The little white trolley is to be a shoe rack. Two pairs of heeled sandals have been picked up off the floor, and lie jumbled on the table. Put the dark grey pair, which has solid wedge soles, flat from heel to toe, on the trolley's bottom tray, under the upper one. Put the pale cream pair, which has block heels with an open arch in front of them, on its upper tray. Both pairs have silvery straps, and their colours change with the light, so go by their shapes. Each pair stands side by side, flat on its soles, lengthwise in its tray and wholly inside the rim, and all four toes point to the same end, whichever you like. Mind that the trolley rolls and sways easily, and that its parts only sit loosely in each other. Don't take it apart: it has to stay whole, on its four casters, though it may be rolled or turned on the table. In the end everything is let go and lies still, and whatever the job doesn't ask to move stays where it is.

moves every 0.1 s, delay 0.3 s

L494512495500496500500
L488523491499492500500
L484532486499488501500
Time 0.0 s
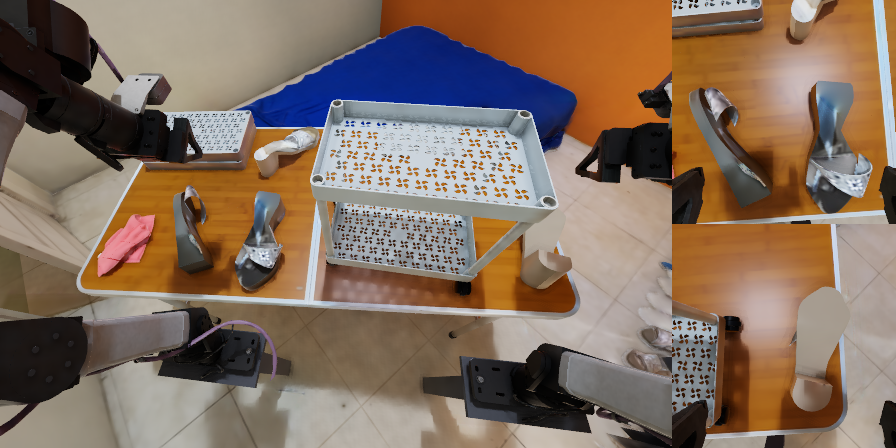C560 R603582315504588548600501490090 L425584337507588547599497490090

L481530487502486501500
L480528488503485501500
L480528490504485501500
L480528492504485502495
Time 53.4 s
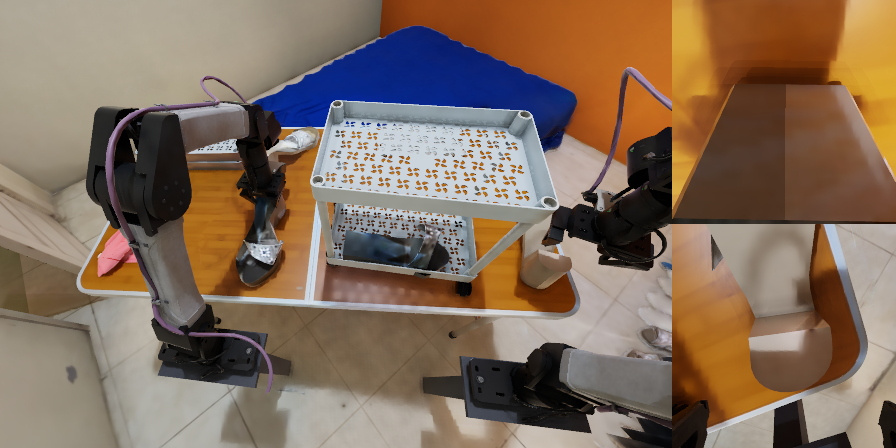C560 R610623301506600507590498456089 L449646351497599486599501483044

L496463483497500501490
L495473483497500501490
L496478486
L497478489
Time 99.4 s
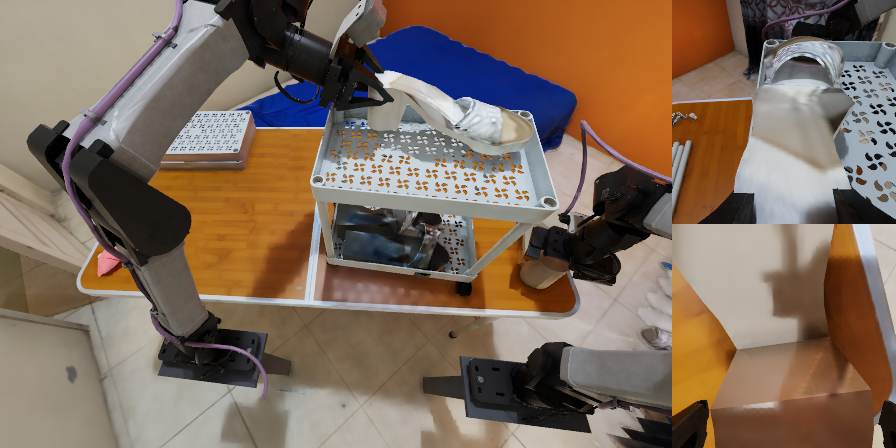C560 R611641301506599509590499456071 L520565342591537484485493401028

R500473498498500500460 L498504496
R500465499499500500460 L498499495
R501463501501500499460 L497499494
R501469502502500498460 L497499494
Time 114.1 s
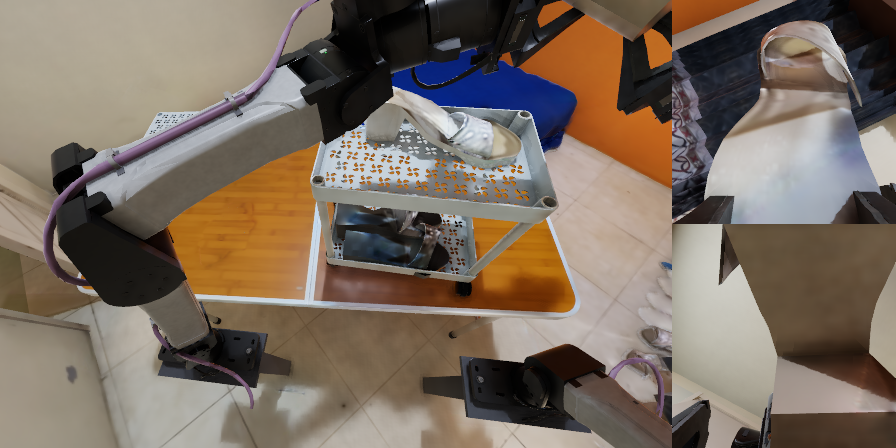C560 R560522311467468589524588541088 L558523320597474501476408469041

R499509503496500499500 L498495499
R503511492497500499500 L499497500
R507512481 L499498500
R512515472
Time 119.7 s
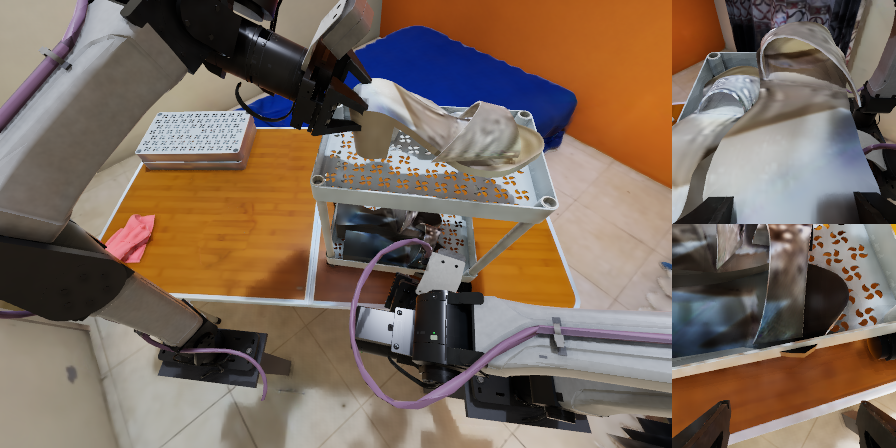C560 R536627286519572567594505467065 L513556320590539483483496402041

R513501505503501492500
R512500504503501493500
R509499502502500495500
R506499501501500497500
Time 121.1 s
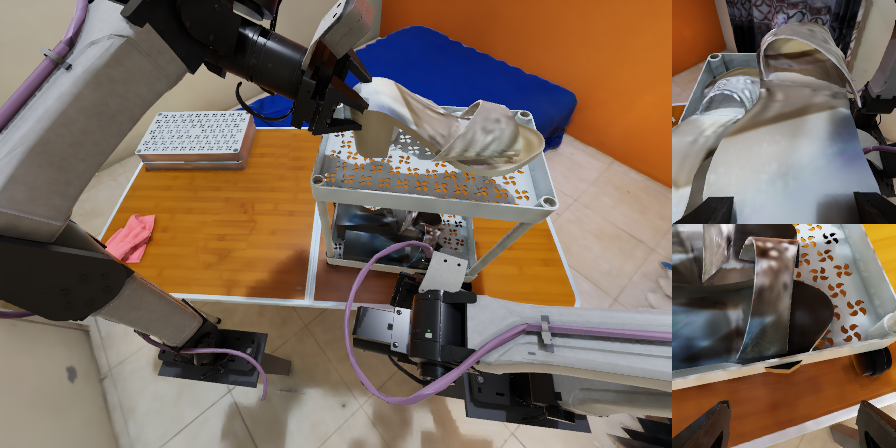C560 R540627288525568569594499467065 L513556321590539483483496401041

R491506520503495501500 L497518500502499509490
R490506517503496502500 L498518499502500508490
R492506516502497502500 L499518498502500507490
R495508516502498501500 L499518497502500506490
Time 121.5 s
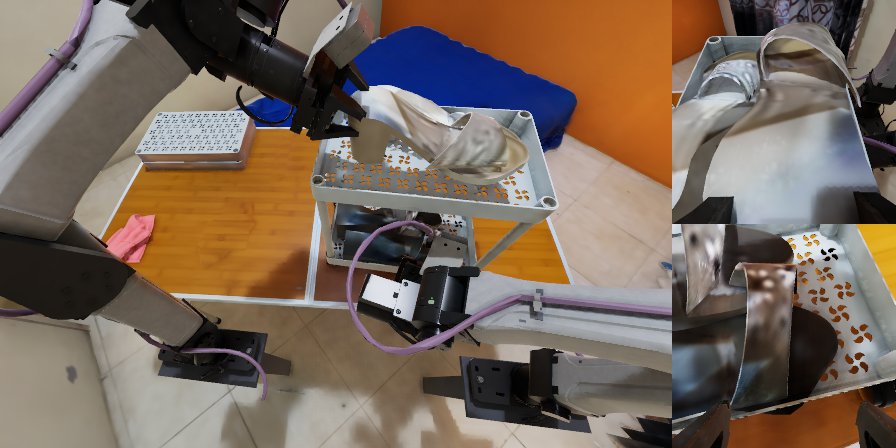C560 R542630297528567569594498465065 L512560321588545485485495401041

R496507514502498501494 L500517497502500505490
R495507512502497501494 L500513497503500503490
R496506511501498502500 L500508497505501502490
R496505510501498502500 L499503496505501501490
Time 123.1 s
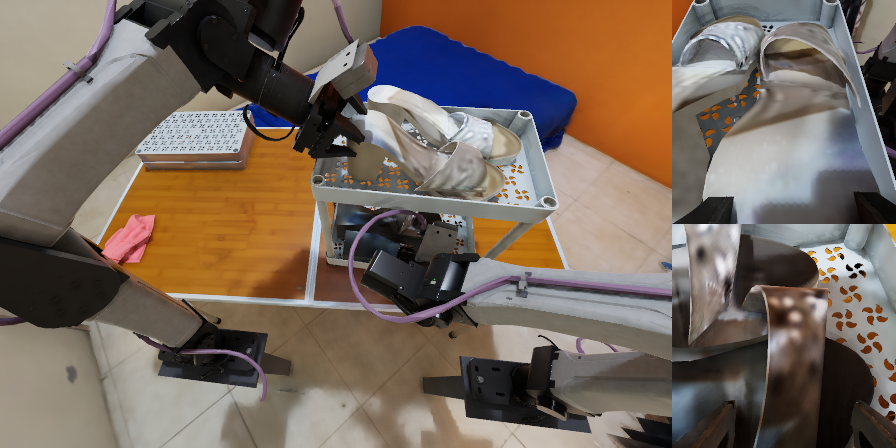C560 R542634305525566571595498468060 L512568320585551486486497401041

hold
hold
L499513502498499503490
L497525502497497506490
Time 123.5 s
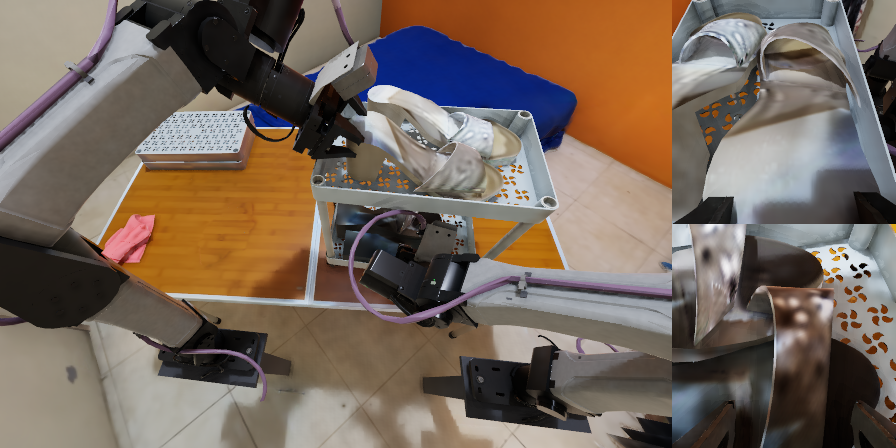C560 R542634305525566571595499468060 L512568320585551486486497401041

R500501499499500500460 L497523502497497506524
R500501499499500500460 L496517502498497506524
R500501499499500500477 L496516502497497507522
R501502497498499498488 L497514502497497506500
R501501497498499497490 L497514502497497506500
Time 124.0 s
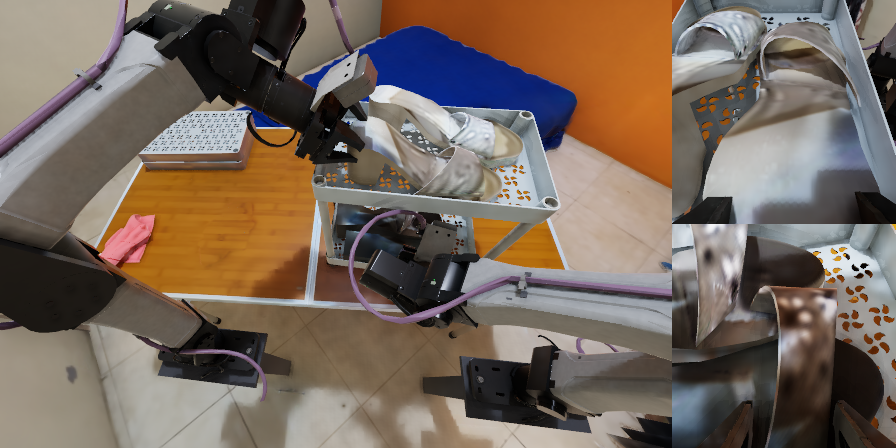C560 R542634306524565572594502466030 L512571320585551486486497401063

R501501497498499497490 L496514503497497506500
R501501497498499498490 L497511502497497505500
R501499497498498498490 L491500502497498503500
R502497498498498498490 L486489502498500500500
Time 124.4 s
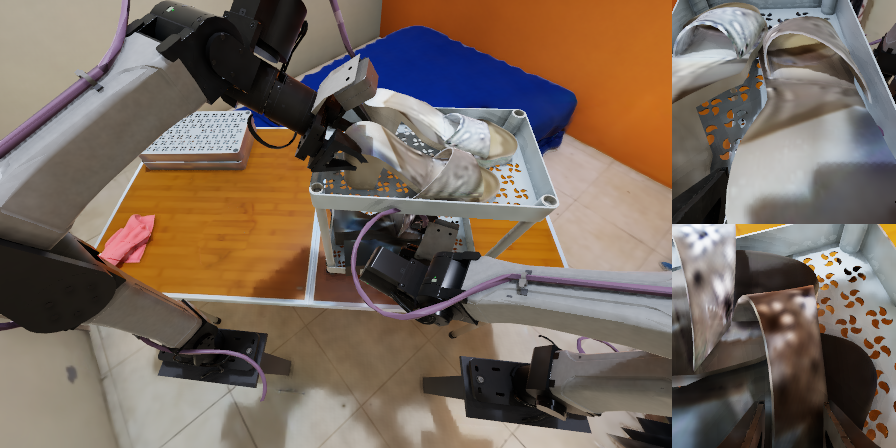C560 R542634306524565572594502466029 L512572321584553487487496401064

R503496500498497498490 L481477503500501498500
R504496501498495498490 L478467504502502496500
R505497503499494498490 L477465503501503493500
R505499504499494498490 L476467500499504492500
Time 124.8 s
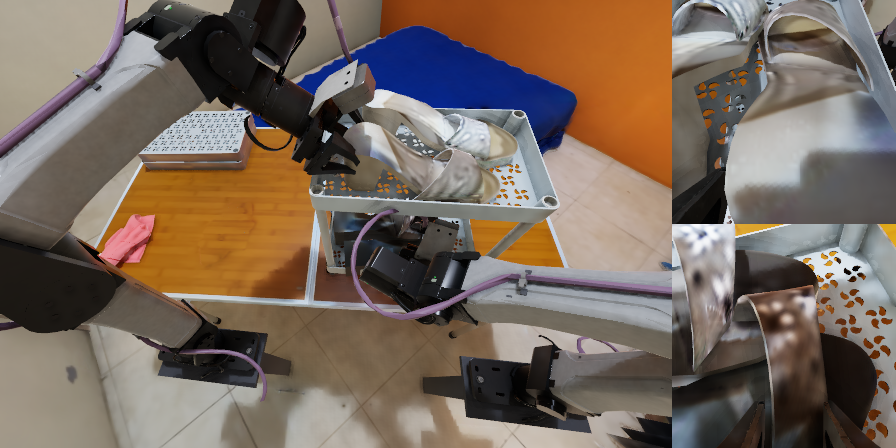C560 R542634306525566571594502466029 L509571321582556487489494401064

R504501504500496499490 L473472499498502489500
R503502503500497499490 L470474500497501487500
R503501502 L479481496497501489500
R503501501 L480480493499498491500
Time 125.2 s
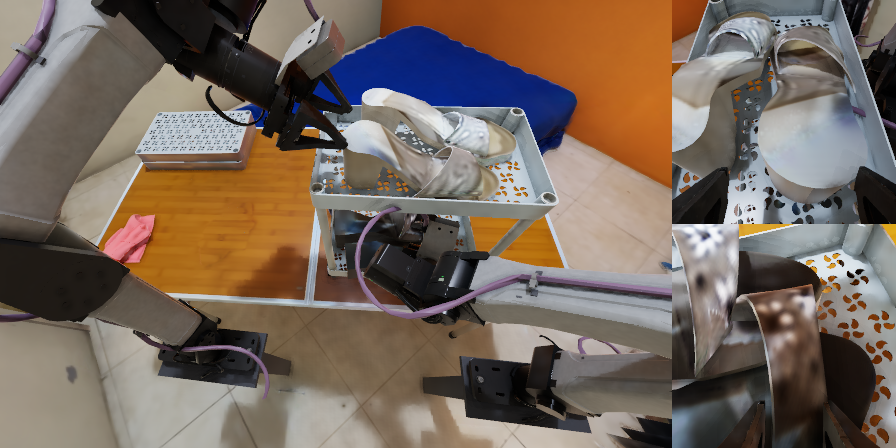C560 R543634306522567571595501470028 L500561324585551490490498401064

R503501501 L481479491500495493500
R503501500 L479479493501493494500
R503501501 L480481497500492495500
R503501500 L485485499499494496500
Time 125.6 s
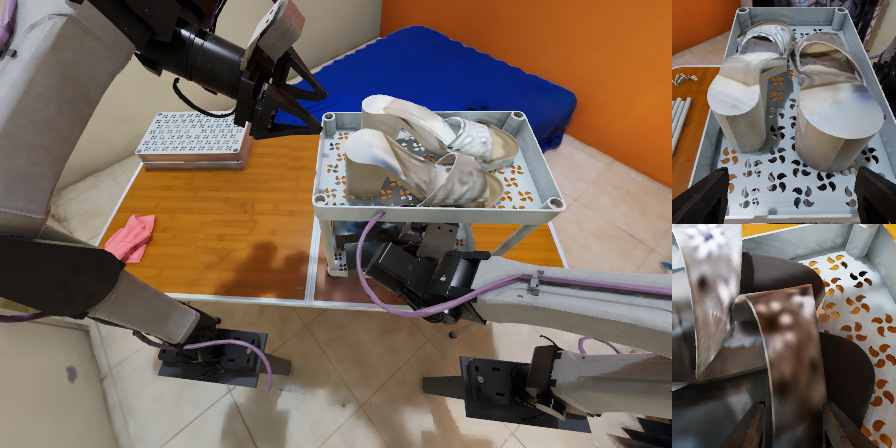C560 R543634307522566572595501470028 L493558325588546493495496400064

R503501500 L491490500499496496500
R502501499 L492491500499497496500
R502501499 L492490498499497497500
R502501499 L491488499500497497500
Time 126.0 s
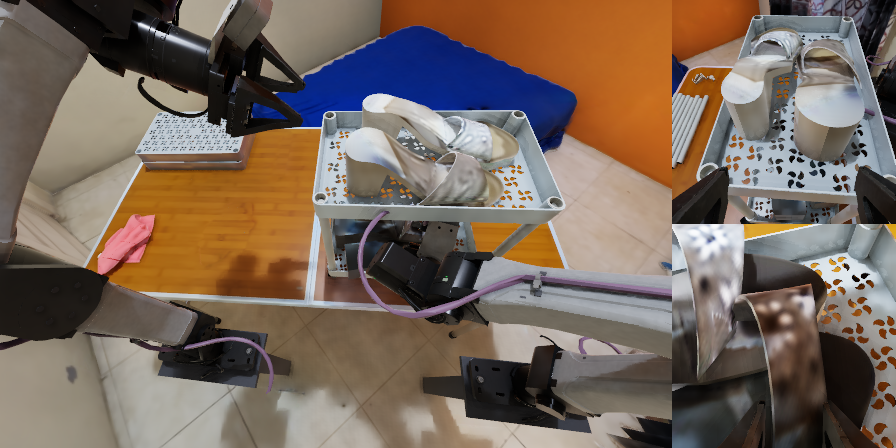C560 R543634307521566572596501471028 L488554325589545502503497400064

R502501499 L491488498500496497500
R502501499 L490487498501496497500
R502500499 L492486496501497497500
R502500499 L494488497502498497500
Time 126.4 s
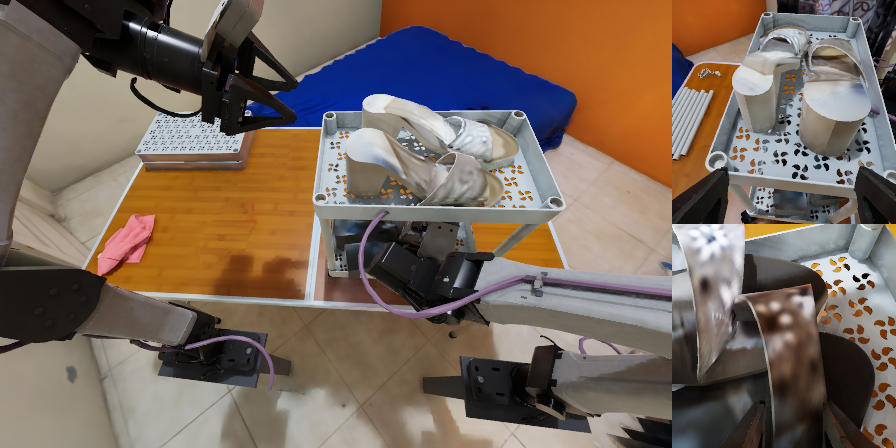C560 R543634307521566572596501472028 L486554326589545504507495400064

R502500499 L497491497501499497500
R502500499 L498491497501500497500
L498492497501500497500
L498492498
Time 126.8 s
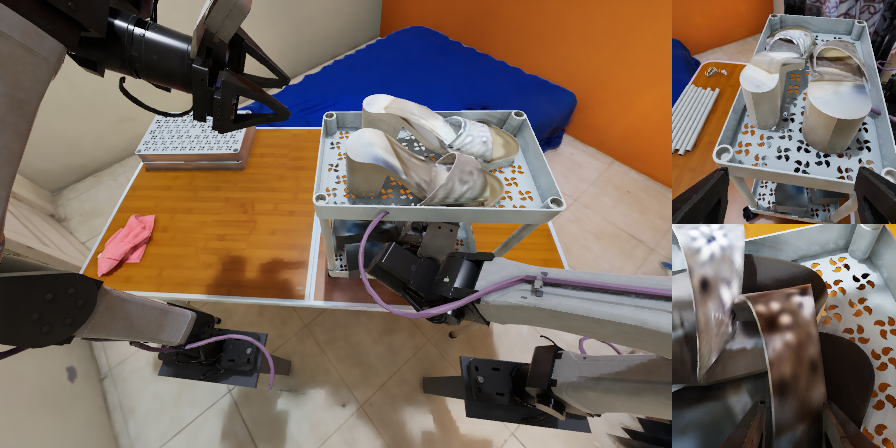C560 R543634307521566572596501472028 L484553326589544507510495401064

L499493498
L500493497
L501495498
L500496499
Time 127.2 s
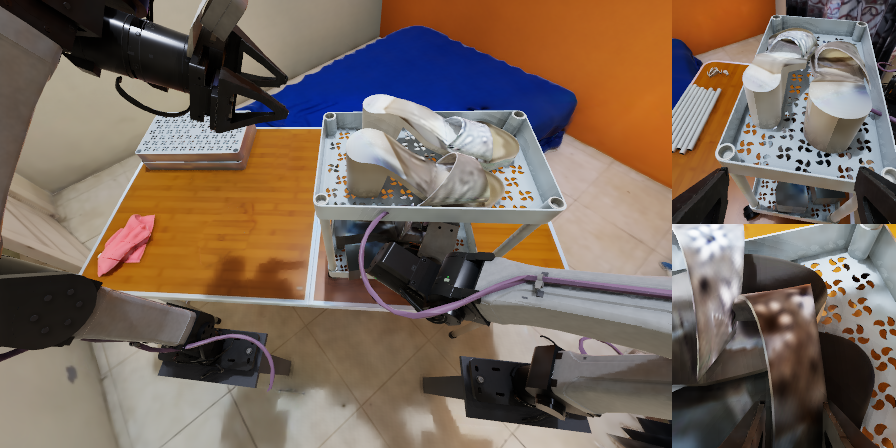C560 R543634307521566572596501472028 L483552326590543508511496401064

L500497500
L500498501
hold
hold
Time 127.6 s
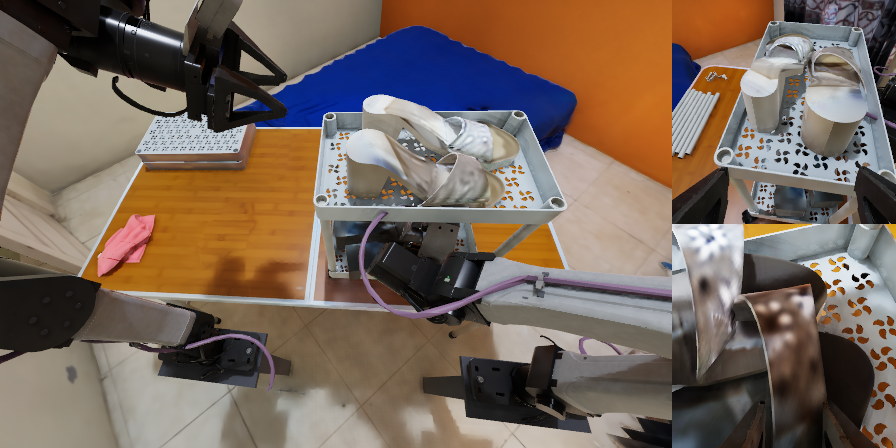C560 R543634307521566572596501472028 L483551326591542507510495401064

hold
hold
hold
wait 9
R500498500
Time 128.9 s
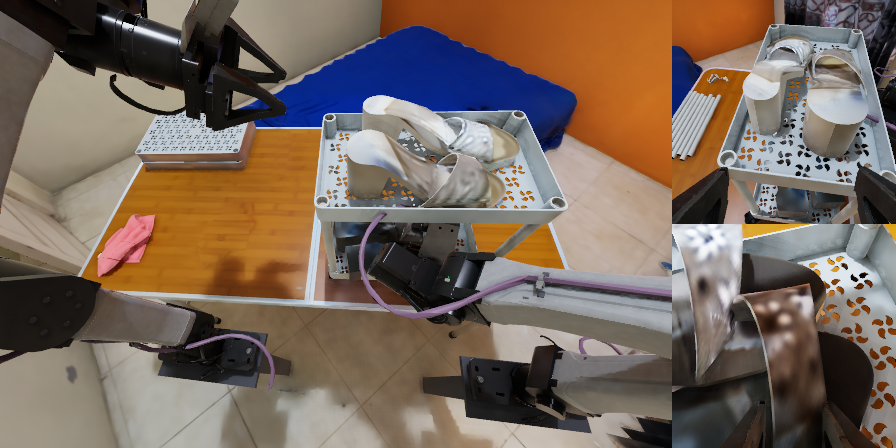C560 R543634307521566572596500472028 L483550325591542507510496401064

R500496500501501500490
R500495499501504500490
R501494498501506500490
R501495497501508500490
R500495498502509501490
R500496498502510501490
R500497499503510501490
R499498500504508502490
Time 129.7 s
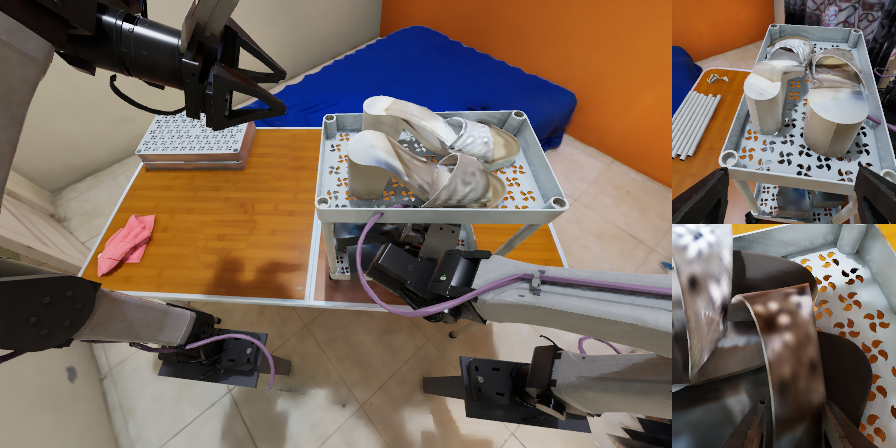C560 R544634305525568569595498467027 L483550326591542507510496401064

R499500501504506502490
R498500501503504503490
R498500502503504503490
R498500502503503503490
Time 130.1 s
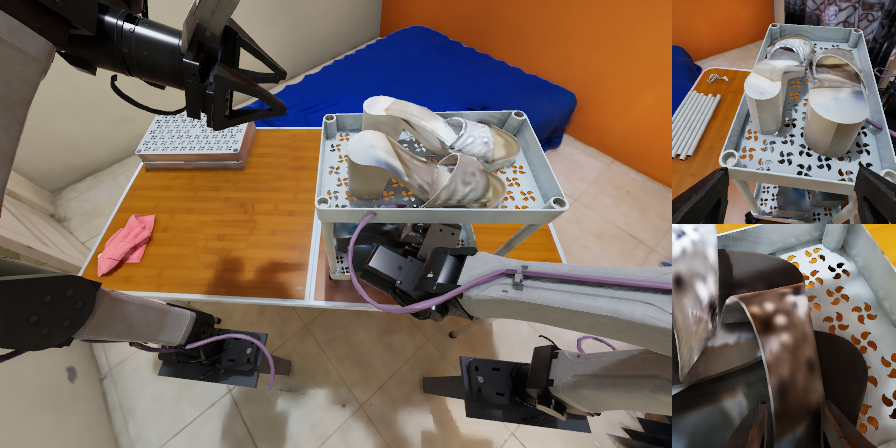C560 R544634304530567568593497462027 L483551326591542507510496401064

R498500502503503503490
R498500502503503503490
R498500502503503503490
R498499502502503502490
R498499502502503502490
R497499502501502502490
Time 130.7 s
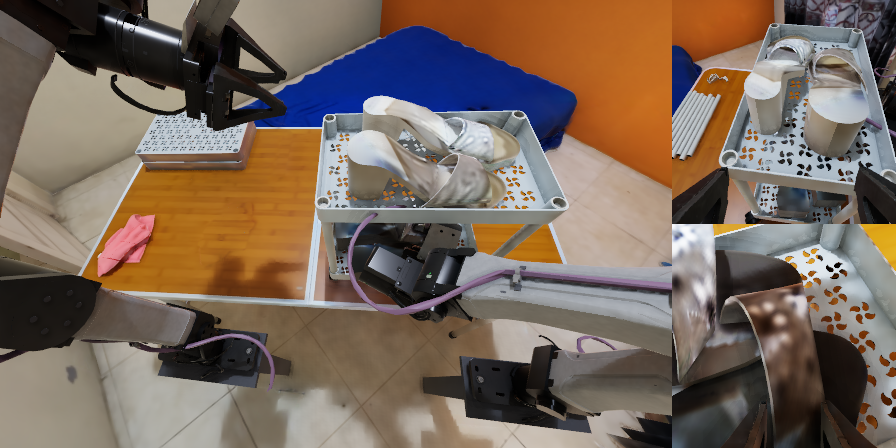C560 R544634304530567568592497462027 L483551326591542507510496401064

R497499502
R497499501
R496500501
R496498501
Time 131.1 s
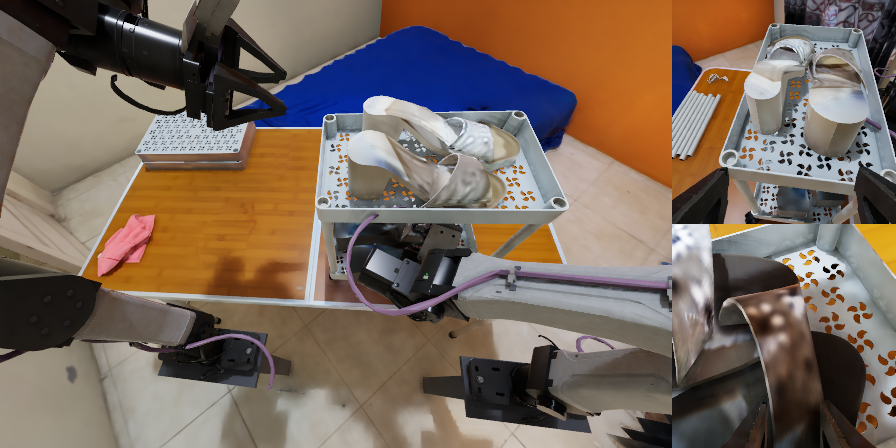C560 R544634304532566568592498460026 L483551326591542507510496401064

R496496501501501502490
R496495501
R497494501501502502490
R497494502501504503490
R496494503501504503490
R495495503501504503490
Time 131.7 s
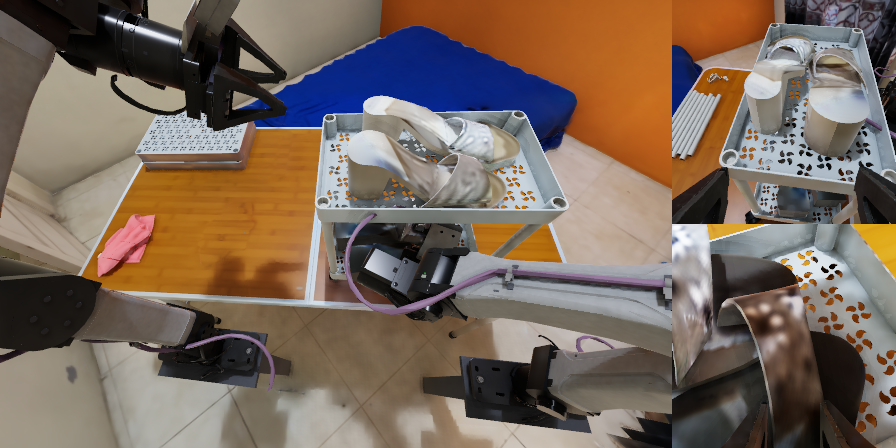C560 R544634304533566568591497459026 L483551326591542507510496401064

R494495503501504503490
R494496503502504504490
R494497503502503504490
R494497503502502504490
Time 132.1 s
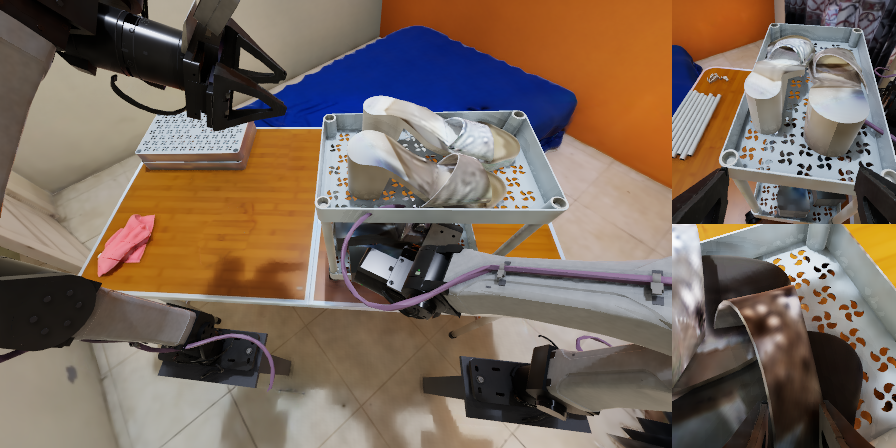C560 R545634304536566566589496455025 L483551326591542507510496401064

R492499503502501505477
R489499504502500507479
R489499504502500507480
R488500504502500507480
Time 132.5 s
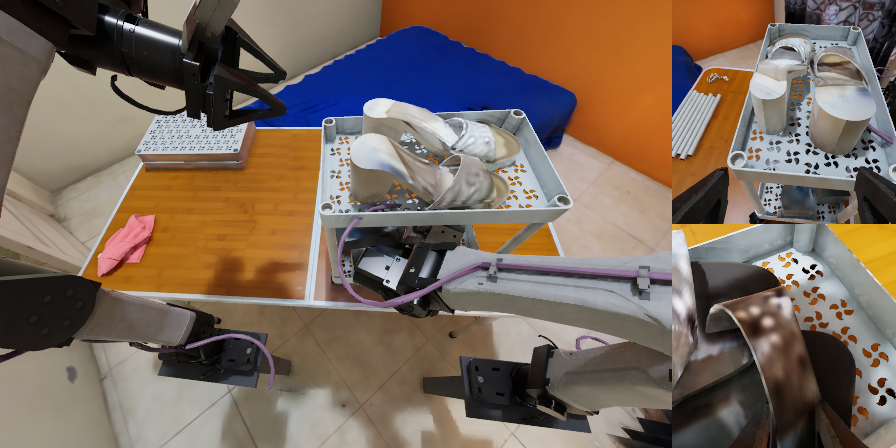C560 R546633304540565565588493453021 L483551326591542507510496401064

R487500505502500508481
R487500505502500508490
R488500505502500508490
R488500504501500507490
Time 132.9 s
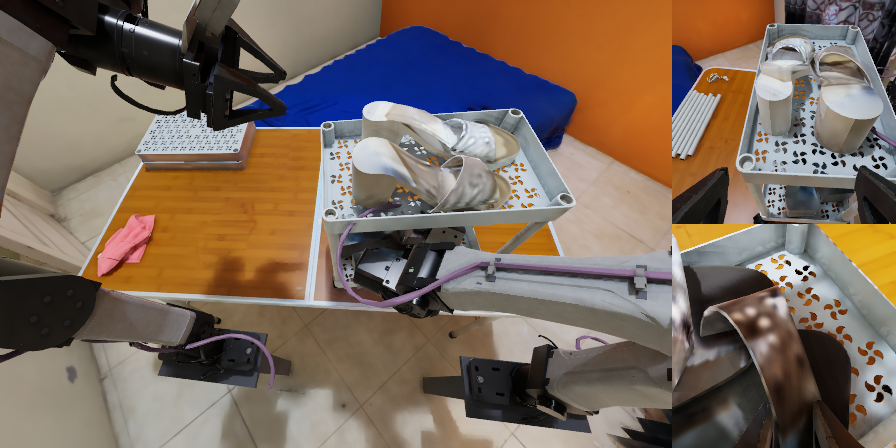C560 R546633303541564565588492452019 L483551326591542507510496401064

R488500504501500507490
R489500504501500507490
R490500503501500506490
R491500502501500505490
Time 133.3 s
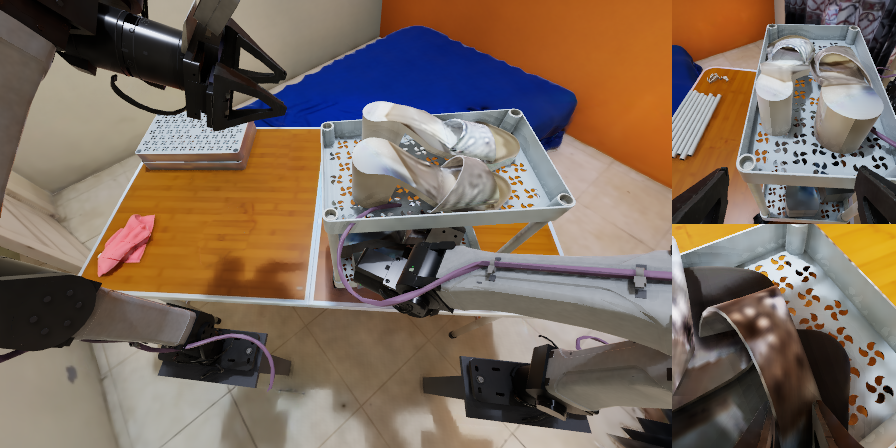C560 R546633304541564565587493452018 L483551326591542507510496401064

R492500501501500505490
R494500500500500504490
R497501499
R498501498
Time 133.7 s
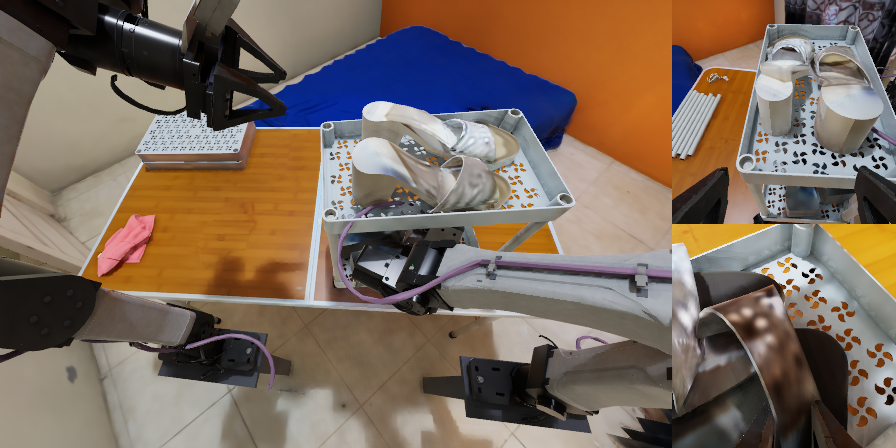C560 R545633305539564566588496452017 L483551326591542507510496401064

R499501497
R500501497
R500501498
R500501498
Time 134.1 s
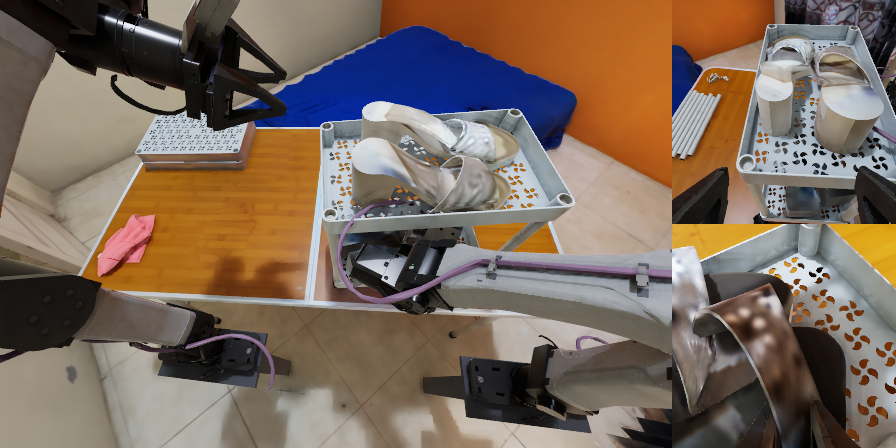C560 R544633305538565566588498452017 L483551326591542507510496401064

R500501498
R500501498
hold
hold
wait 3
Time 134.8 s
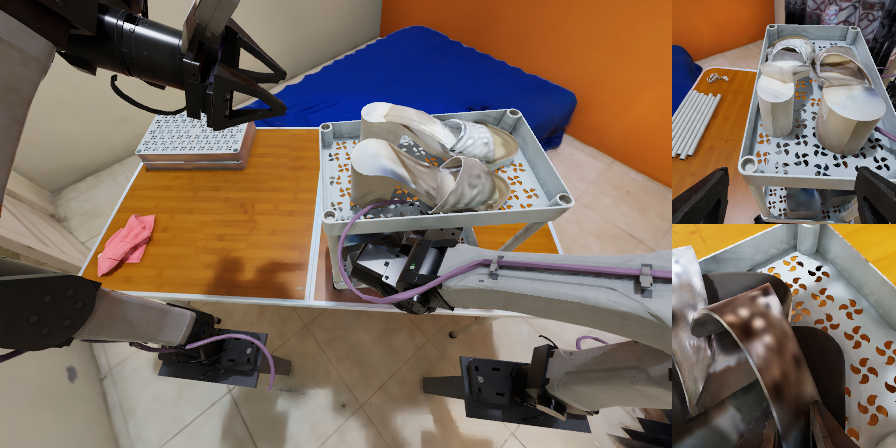C560 R544633305537565566588499452016 L483551326591542507510496401064

hold
hold
hold
hold
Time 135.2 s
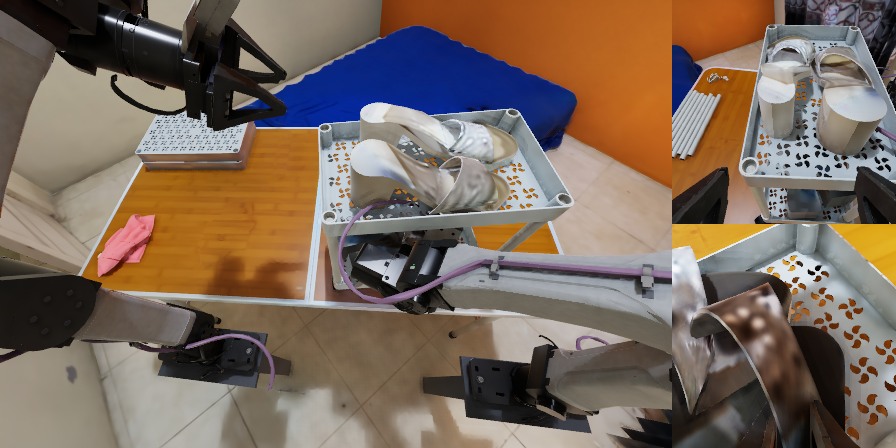C560 R544633305537566566588499452016 L483551326591542507510496401064

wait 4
R502501499
R502501499
R502501499
R502501499500500499540
R502501499500500499540
R504500499500500497533
R516495501502500490500
R520494501502500488500
R519494501502500488500
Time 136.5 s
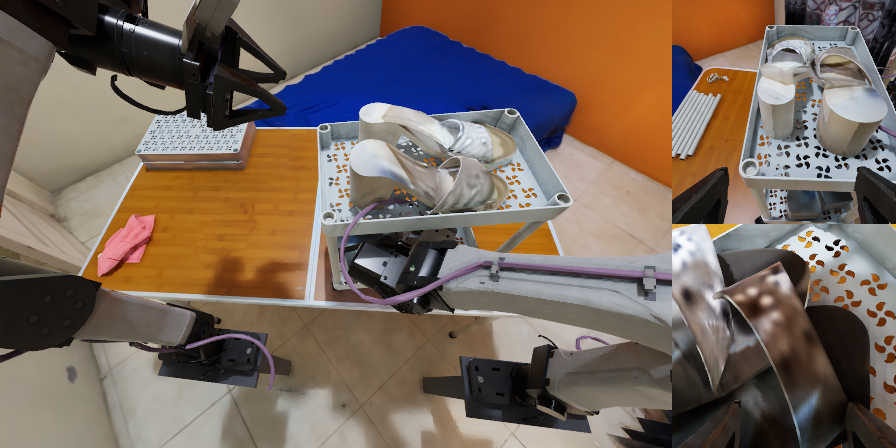C560 R539635305529571564588508452055 L483551326591542507510496401064

R518494501502500488500
R515494501502500490500
R511496501502499492500
R507498501502499495500
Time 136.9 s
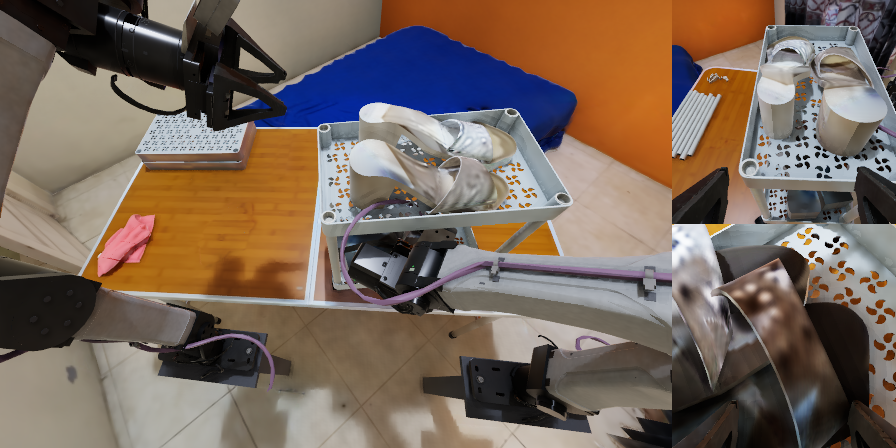C560 R540634304532570564588504452057 L483551326591542507510496401064

R503500501
R502501500
R501502500
R500502499
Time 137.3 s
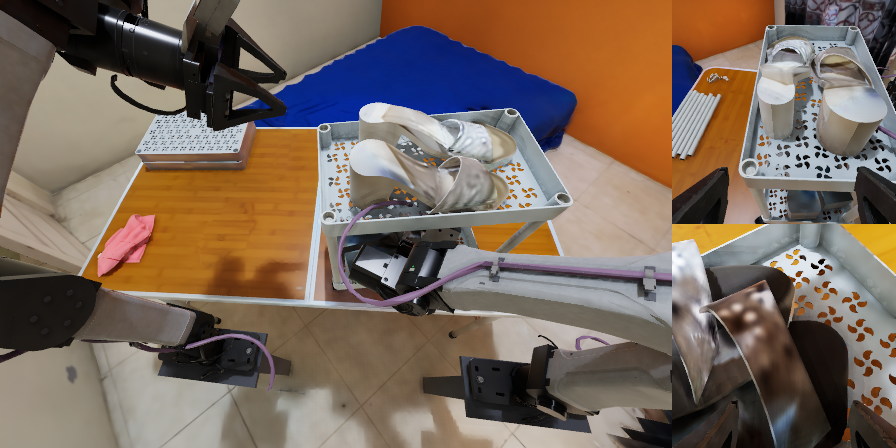C560 R543633305536566566588500453057 L483551326591542507510496401064

R500502499
hold
hold
hold
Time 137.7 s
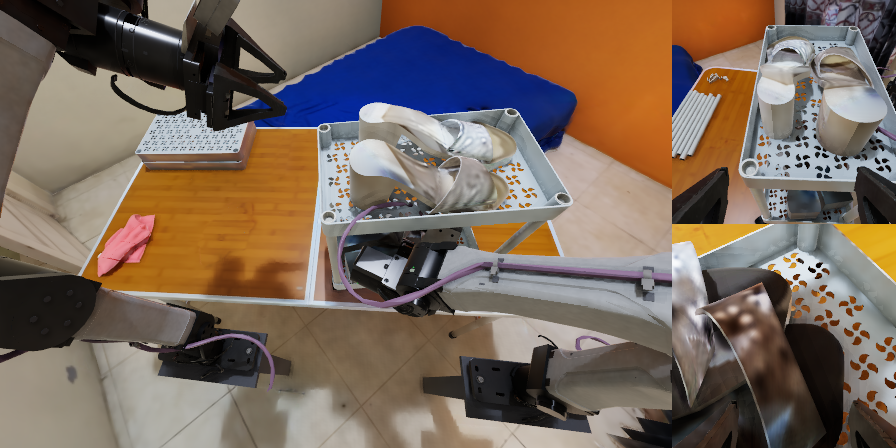C560 R543633305536565566588499453057 L483551326591542507510496401064

R498500500
R498501500
hold
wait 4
R495492489
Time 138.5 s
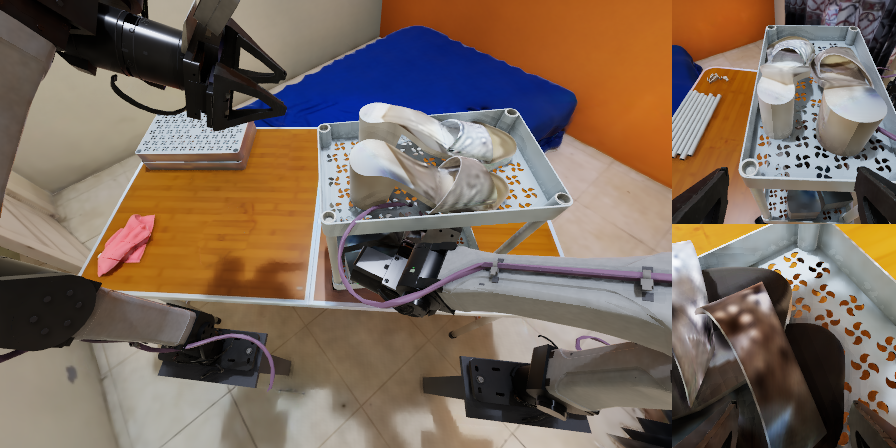C560 R543633305536565567588499453057 L483551326591542507510496401064

R491484478
R486480471500496500495
R483480469501492500495
R486485472502489499491
R487487475504486499493
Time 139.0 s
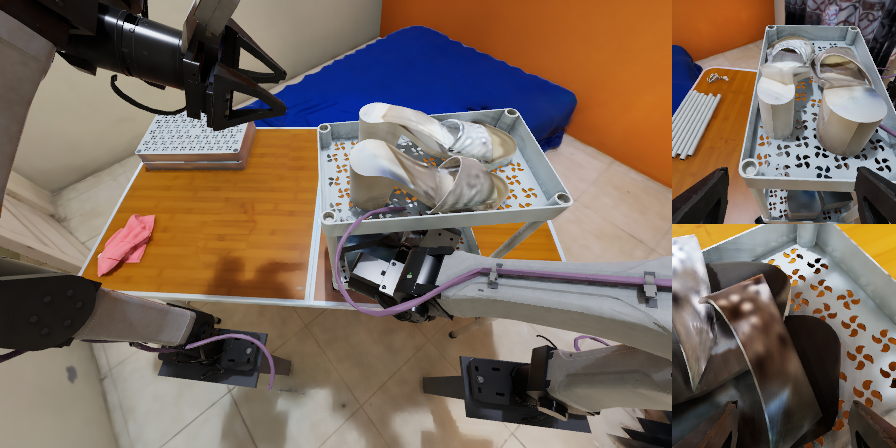C560 R540631300534565568590499456056 L483551326591542507510496401064

R486489478505483499490
R487491480506482498493
R483494484506480498491
R478496488506479499494
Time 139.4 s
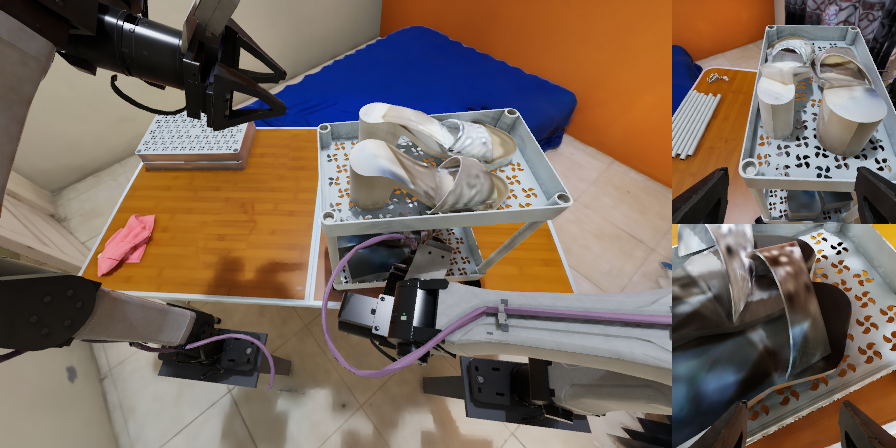C560 R535629291523564573595499470044 L483551326591542507510496401064

R473499492506478500488
R469500496506478501490
R470500498505481501494
R472498499505483502481
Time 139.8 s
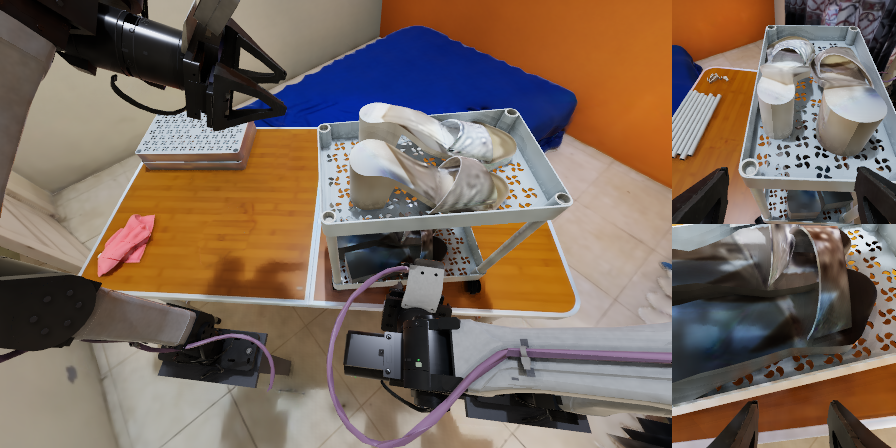C560 R530629286509562578600498490031 L483551326591542507510496401064

R474497499504485502482
R477496499504487502491
R479495499504489502500
R482495498503490503500
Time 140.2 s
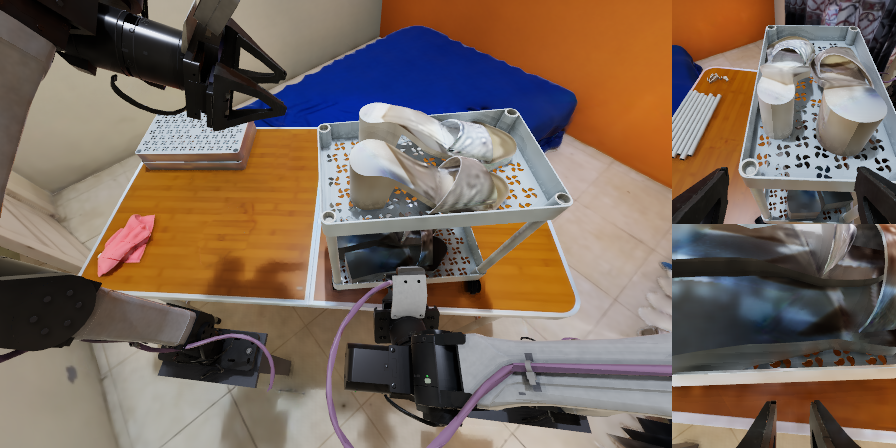C560 R524632285496560580600497508007 L483551326591542507510496401064

R484496498503491503500
R487495499503493503500
R487495498502493503494
R486495498502493503494
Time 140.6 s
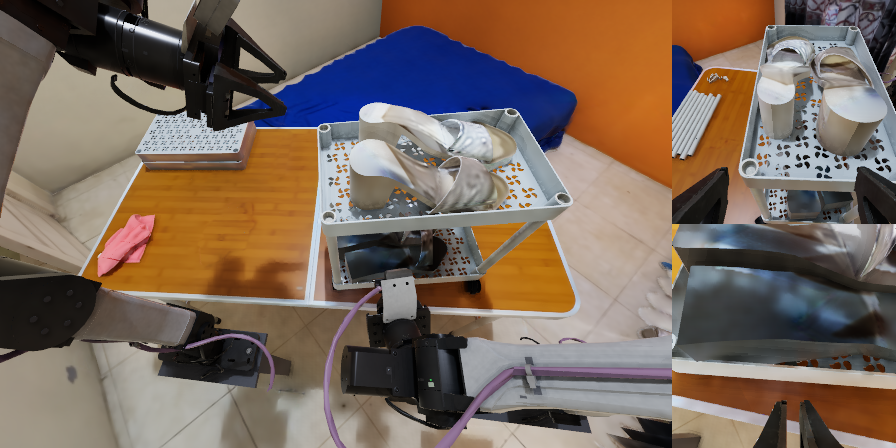C560 R520633285488559580598496517006 L483551326591542507510496401064

R489495498502495503500
R491495498501496503500
R493495498501497503500
R494495498501498502500
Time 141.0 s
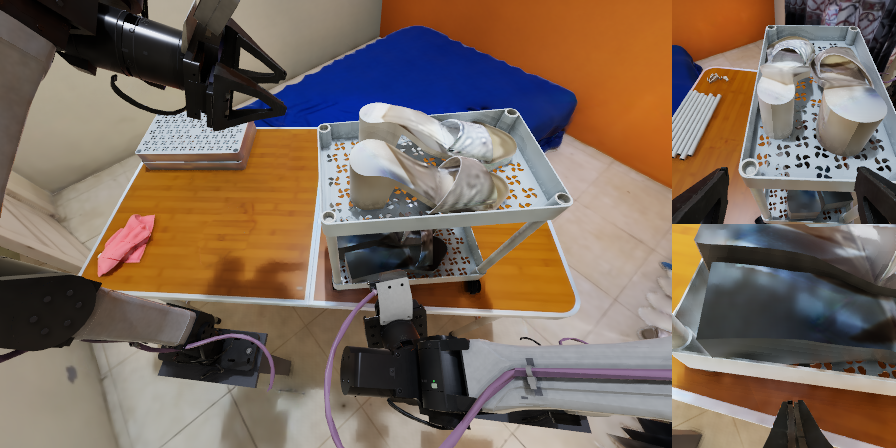C560 R518633285484558580597496522000 L483551326591542507510496401064

R495495498
R495495498500499503500
R495495499
R496496500
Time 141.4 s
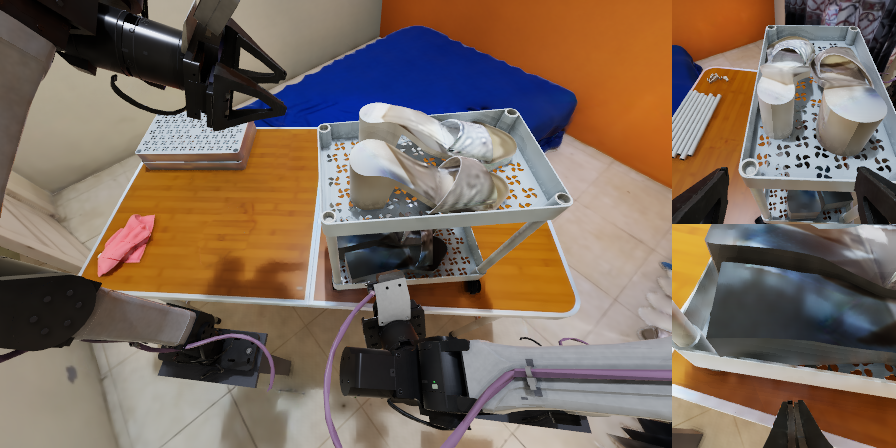C560 R517633285483557580597496524000 L483551326591542507510496401064

R497497500
R498498500
R498498500
R499499500
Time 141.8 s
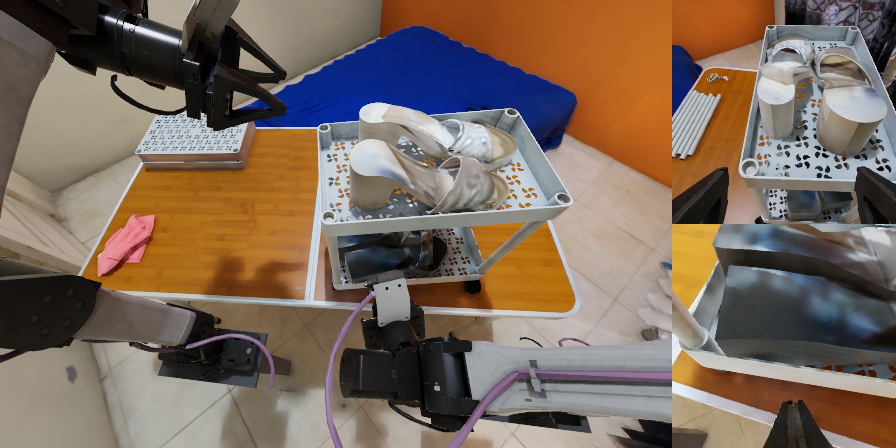C560 R517632284481557580597498524000 L483551326591542507510496401064

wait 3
R493501507
R488502512500499500500
R485504516
R485507516499498499500
R487510512
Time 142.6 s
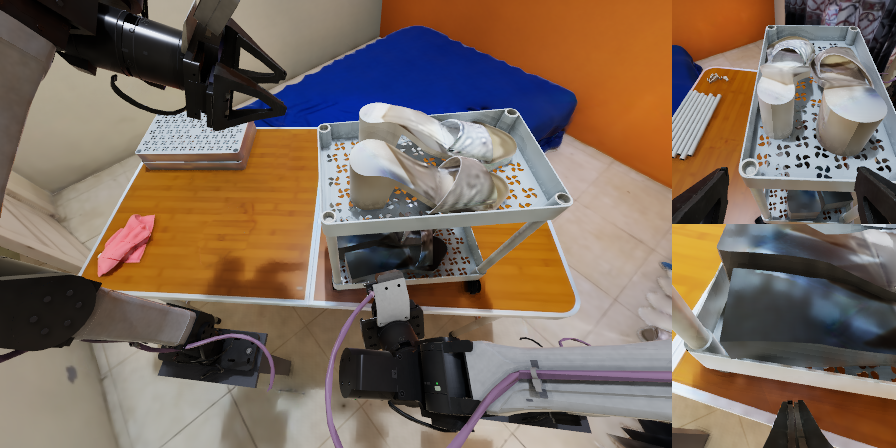C560 R515631285480556580597499525000 L483551326591542507510496401064

R489509509
R490507508
R493506509
R495505510
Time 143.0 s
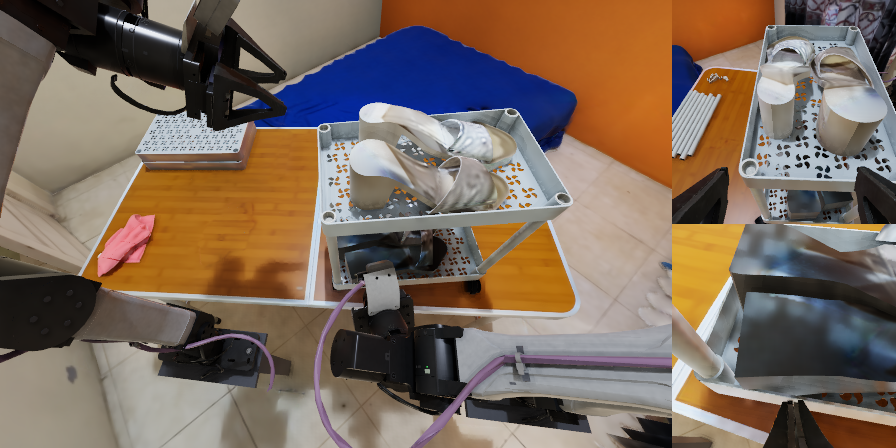C560 R512632289479556580597499526000 L483551326591542507510496401064

R495505510
R496506508
R496507505
R497508503
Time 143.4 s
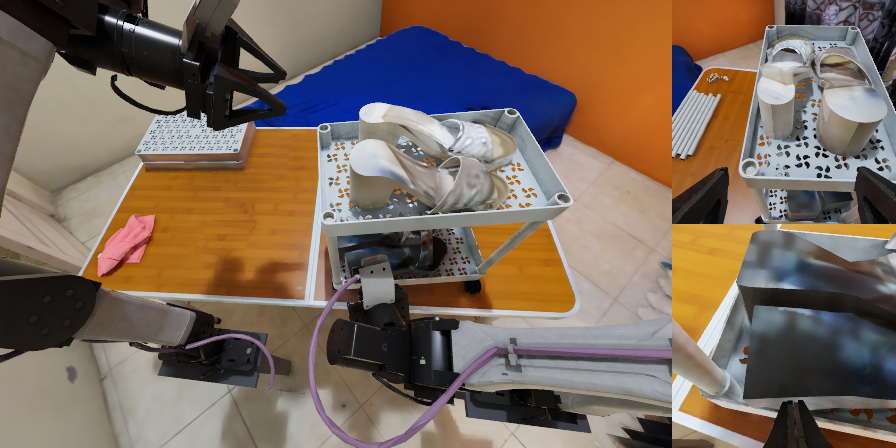C560 R511631292479555580597499526000 L483551326591542507510496401064

R498508502
R499508502
R499508502
R499507501
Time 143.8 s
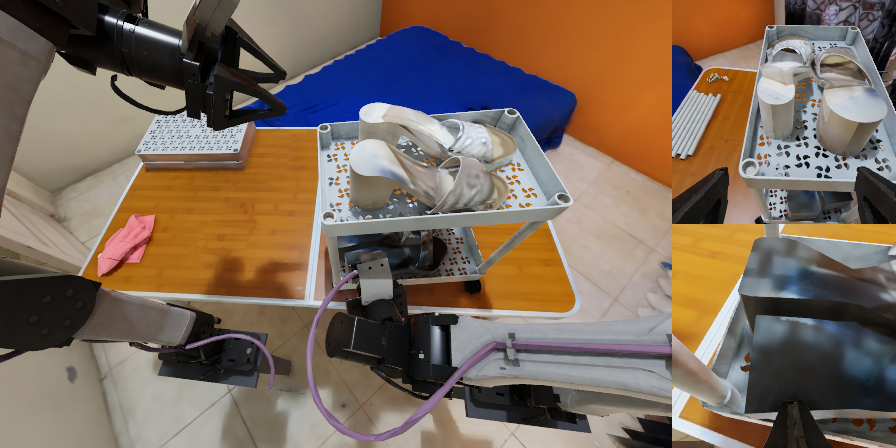C560 R510631293478556580596499527000 L483551326591542507510496401064

R499504500
hold
hold
hold
